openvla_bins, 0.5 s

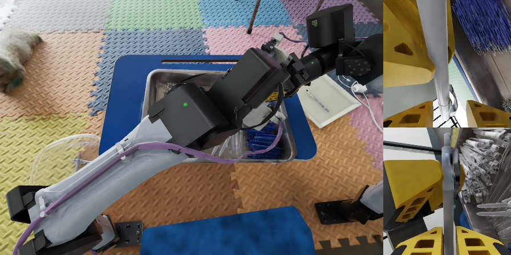R 150 -77 419, -90 44 4, 16 23 96, 7. L 102 -100 428, 30 -47 83, -48 68 56, 24. Camera 474, 5 -45 -89

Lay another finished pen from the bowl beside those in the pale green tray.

162 113 128 145 142 135 0 84 141 113 88 159 108 64
